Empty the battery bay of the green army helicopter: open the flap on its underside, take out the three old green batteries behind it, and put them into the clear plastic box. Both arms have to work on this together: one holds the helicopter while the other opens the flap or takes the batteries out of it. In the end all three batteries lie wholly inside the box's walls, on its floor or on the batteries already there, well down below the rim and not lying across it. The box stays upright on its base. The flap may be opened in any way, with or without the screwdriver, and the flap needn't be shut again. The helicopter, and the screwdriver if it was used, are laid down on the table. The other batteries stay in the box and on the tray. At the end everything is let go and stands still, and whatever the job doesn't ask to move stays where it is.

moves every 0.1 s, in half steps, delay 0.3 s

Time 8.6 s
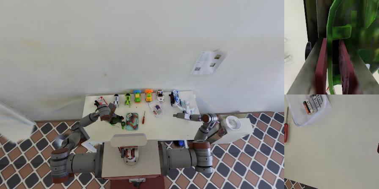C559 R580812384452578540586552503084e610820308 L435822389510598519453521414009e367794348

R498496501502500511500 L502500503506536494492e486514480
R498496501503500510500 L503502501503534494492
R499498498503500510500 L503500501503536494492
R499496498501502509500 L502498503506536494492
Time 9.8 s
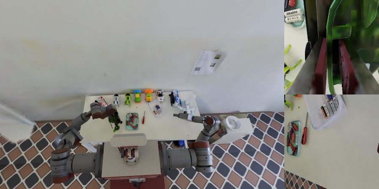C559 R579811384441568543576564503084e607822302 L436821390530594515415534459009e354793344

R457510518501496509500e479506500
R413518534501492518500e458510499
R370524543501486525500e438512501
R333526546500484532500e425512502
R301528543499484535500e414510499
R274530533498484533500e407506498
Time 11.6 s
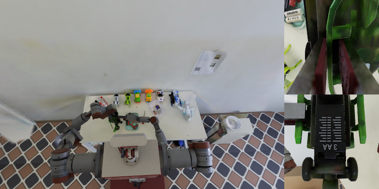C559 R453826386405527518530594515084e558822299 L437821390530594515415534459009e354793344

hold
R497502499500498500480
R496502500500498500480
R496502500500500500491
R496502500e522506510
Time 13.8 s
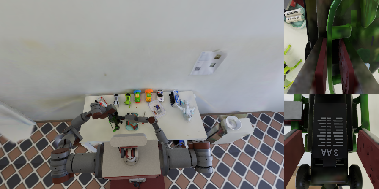C559 R450827386405527518530594515046e564823304 L437821390530594515415534459009e354793344

R500502500500500500488
R500500500500500500488
R500500500500500500488
hold
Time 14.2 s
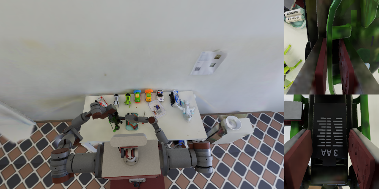C559 R450827386405527518530594516031e564822305 L436821390530594515415534459009e354793344

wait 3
R501500502499496498490
R503500501497492499490
R505496504495484499490
R506496506491476496490
R507492508490478494490e513480575 L499500505500510500492
R506492506488484495490e511480567 L498500508500522500492
R504492507488484495490 L497500506500524500492
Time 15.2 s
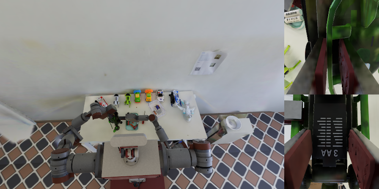C559 R451827386405529506530594515031e565821313 L436821390530594515415533459009e354793344

R504494507488484495490 L497500506500522500492
R504494507488488495490 L497500506498522501492
R502496503494492497490 L498498504498512501492
R501496502495492499490 L500498504499510498492
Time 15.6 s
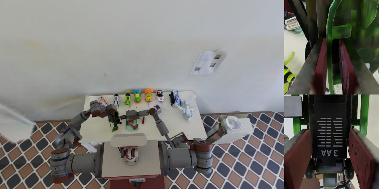C559 R452827387406533492532594510031e567817325 L436822391532594509410534474009e353790345

R502496503490492499490 L500500504499514498492
R503496505490490499490 L500500504500514500492
R502496503493490500490 L500500504500514500492
R502494503493492500490 L499498505500514500492
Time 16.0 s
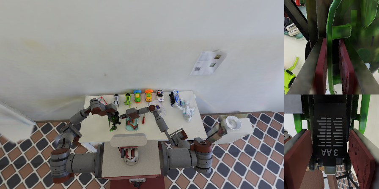C559 R452826388407533484533594505031e565813331 L436822392533594505407534483009e352788347

R501496502493492500490e502482531 L499498505500512500492
R502496503493492500490e501480534 L500500504500512500492
R503496505493492500490 L502500503500514500492
R502496503493490500490 L500500504500514500492
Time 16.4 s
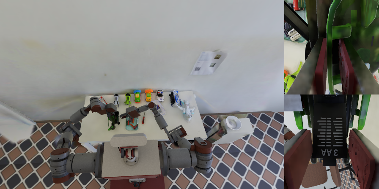C559 R453826389409532476533594502031e564809338 L436822393534594501406534494009e352786349

R502496503493492500490 L500500504500512500492
R502494503493492500490 L499498503500512500492
R502496503491492501490 L500498504500512500492
R502496503491492501490 L500500504500512500492
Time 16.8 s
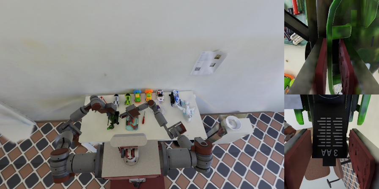C559 R453826389410531469533594499031e562805343 L436822394534594498406534503009e352784350

R501498502496496500490 L499500503500506500492
hold
hold
hold
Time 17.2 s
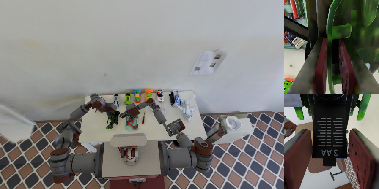C559 R453825390411530464533594496031e560802346 L436822395534594496406534509009e352783351

R502498499500498500526
R503498501500498500526
R509496504500500500527
R516494507500500500514
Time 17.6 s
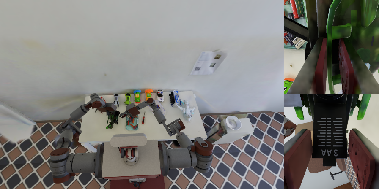C559 R453826390412530464533594496043e560802346 L436822395534594496406534509009e352783351

R520492507500500500519 L498506497499484503492
R524492509500500500514 L498510492498468504492
R524494509513496495505 L497510490498464504492
R521494509526492489500 L496514489498462504492
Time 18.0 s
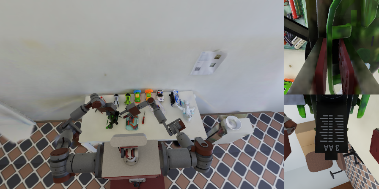C559 R455824391412530464533594496080e562801347 L436821395533594498406533504009e352784351

R518496508530492487500 L497514490500462504492
R516498507528492488500 L498514489499464505492
R516498507529490490500 L498514489498464504492
R515498505531490489500 L498512489498464504492
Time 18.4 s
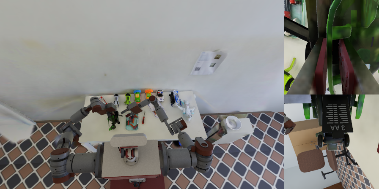C559 R460822392415539466538592511084e565801349 L435824394530595506408531476009e353788348

R515498505530492487500 L497512488499464505492
R516498507530492487500 L496514489499464505492
R513498506528492488500 L498512489498466504492
R509500504526492489500 L499512491498468504492e533532481
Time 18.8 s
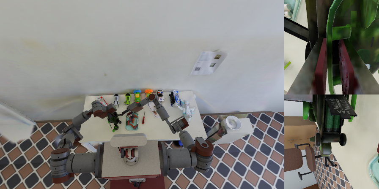C559 R463822393421555471544582535084e569800352 L434827391523596512419526447009e356794344

R504500502519494493500 L499508494499478503492e529528483
R505500504517496493500 L500508493499480503492
R506500503518494492500 L499510491499476503492
R506500503519494493500 L499508494498478501492
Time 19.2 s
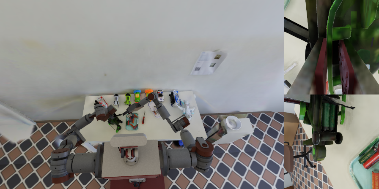C559 R464822394426563477547573549084e571799353 L434830388519597514429523433009e361798342

R504500502510496497500 L500506496498488501492
R504500502509498495500 L500504496499488503492e525518488
R504500502513496495500 L499506494499484503492e530522485
R505500501513496495500 L502508492498484501492
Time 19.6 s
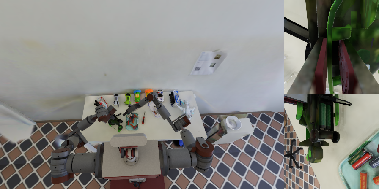C559 R465821394429568483548565559084e573798354 L433830389515598517440522423009e365801340

R505500501513496495500e493504495 L500506496498484501492
R504500502510496497500e489504493 L500504496500488500492
R504500502513496495500 L498504497488496507492
R504500502520494491500 L498506497476500514492
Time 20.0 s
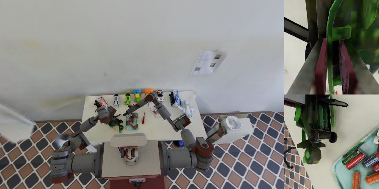C559 R466822396433573488550556566084e573798355 L433832387511598517449520416009e370804339

R505500501518494492500 L501500502479500512492e547484529
R506500503521494492500 L503498501477500513492e548480530
R506500503526492489500 L501500497471500517492
R504500502517496493500e493504495 L502496499481500511492
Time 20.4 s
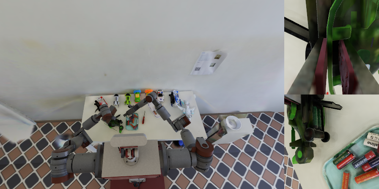C559 R466821395436577494549547573084e573798354 L432833386504600505450506414009e375802343

R505500504517496493500e491506492 L502498499481500511492
R506502503525492490500 L499502498472500516492
R503500501517494493500 L500498500481500511492
R504500502517496493500 L500496500481500511492
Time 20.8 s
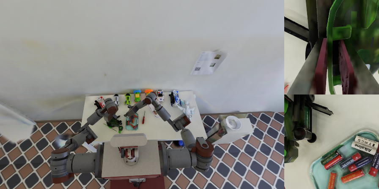C559 R468822397441580504549532581084e573798355 L432833386493599488451486414009e384797349

R505500504525494490500 L499494498472500516492e527448542
R504500502518494492500 L502492499479500512492e512454537
R506500503518494492500e492508491 L501496502493500504492
R507500505525492490500e493510488
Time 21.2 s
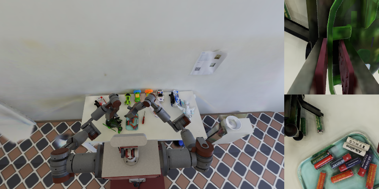C559 R468821396445582514546516587084e573799354 L432833386484594470454466418009e389791354

R503502501515496494500
hold
Le491494505
Le491494505
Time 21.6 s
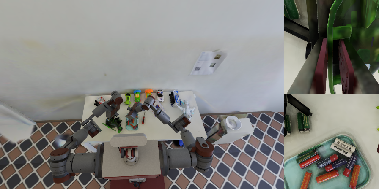C559 R469821397449583524543501590084e573800353 L432833386482593467454463419009e390787358

hold
hold
hold
hold
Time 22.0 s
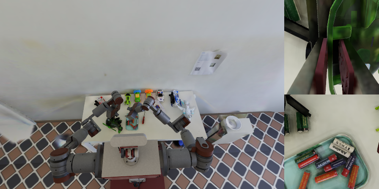C559 R469821397449583524543501590084e573800353 L433833386482593467454462419009e389786358

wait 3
L495496496508514493492
L490492490515526489492
L486492487516530488492
L486492487518530487492
L482494489517530486492
L481498490514530485492
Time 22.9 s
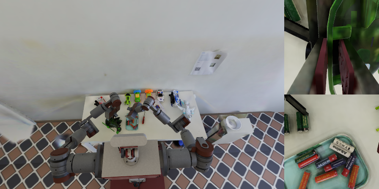C559 R469821397449583524543501590084e573800353 L431830385484596478440473425009e383788356

L481500490514530485492e454526469
L481500490513530483492e457528465
L481502490511528482492
L478502494511528482492
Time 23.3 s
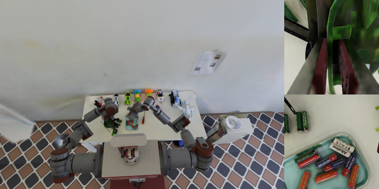C559 R469822397449583524543501590084e573800353 L428829383492599493421489440009e372791352

L477504497511530482492
L477506497510528481492
L477506497507528480492e438510457
L476508498505530481492e440506456
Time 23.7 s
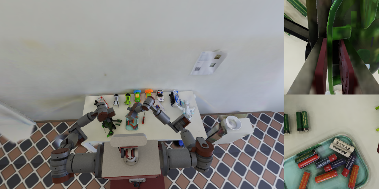C559 R469822397449583524543501590084e573800353 L424830381505600502409505459009e360795345

L477508500504528479492
L478508501504528479492
L478510501504528479492
L477510504501528478492
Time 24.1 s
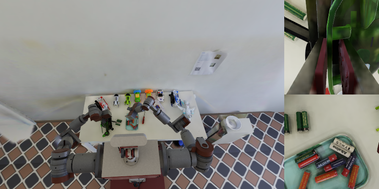C559 R469822397449583524543501590084e573800353 L419831381521598504404521481009e347796336

L478512506499528478492
L481512507499528478492
L489512504498514489492
L497510502e489492497
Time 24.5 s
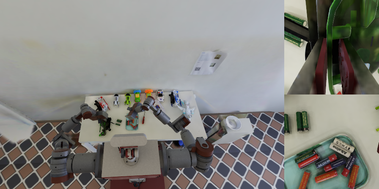C559 R469822397449583524543501590084e573800353 L415833382537593499407537504009e337794329

L500508500500500500514e490492499
L499504498
L500502500500500500513
L500500500500500500506
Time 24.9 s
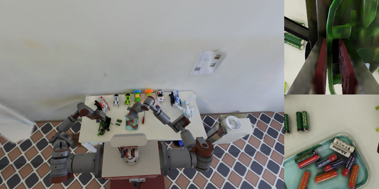C559 R469822397449583524543501590084e573800353 L413835383541591496410542509015e333793327

hold
hold
hold
hold
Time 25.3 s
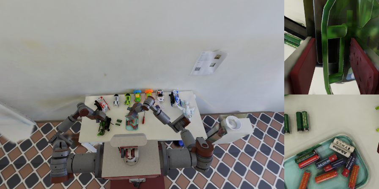C559 R469822397449583524543501590084e573800353 L413835383541591496409542509028e332792327

L491482501
L482462501
L480430502500500500518
L481404504500500500518
L470398524502500499520
L460402542502500499515
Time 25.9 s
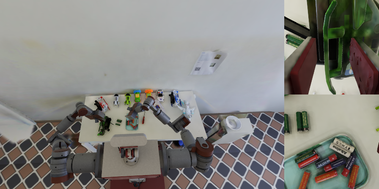C559 R469822397449583524543501590084e573800353 L411828382541591495410542509040e330788329

L473442529500500500505
L493482511
hold
hold
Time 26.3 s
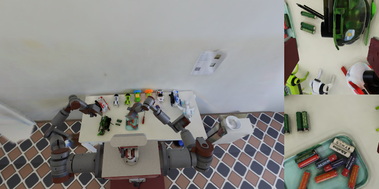C559 R469822397449583524543501590084e573800353 L404808389542591497410542509060e328780335

hold
R488508495498498497500e487496501
R456532484494492490500e454486504
R422558469490486483500e416476502
R405572456489484476500e392466498
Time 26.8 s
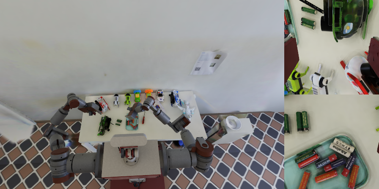C559 R468822397449583523543501590084e569799353 L404809389542591496410542509060e327778336

R410572448491482473500e388460491
R431560452495484475500e407464487
R460536467498490485500e442478487
R486512487500496496500e478492494
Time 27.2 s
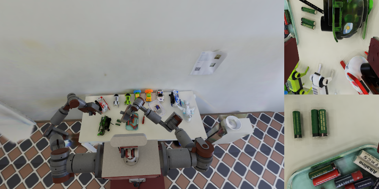C559 R451837388462592511533502595084e555794353 L404809389542591496410542509060e327778336

R496502498
hold
hold
hold
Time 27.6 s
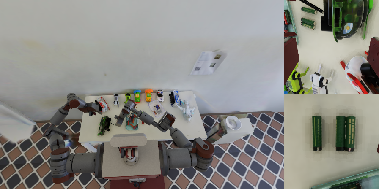C559 R446841384467594509528501596084e544790351 L404809389542591496410542509060e327778336

hold
R498504501
R498504501
R500504500
R500504500
R498506501e491506489
R498506501e491506489
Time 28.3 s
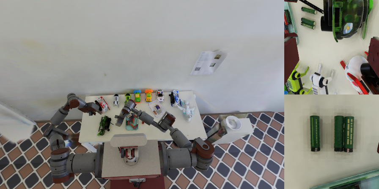C559 R446842384468594509528501596084e544790351 L404809389542591496410542509060e327778336

hold
hold
R500502500
R498504501
